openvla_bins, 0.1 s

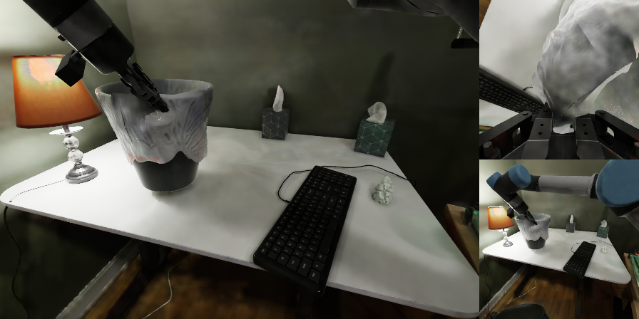R -168 -118 480, 44 54 72, -42 -59 69, 13. Camera 389, 0 -90 -44

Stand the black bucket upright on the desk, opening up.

128 128 128 128 128 128 1
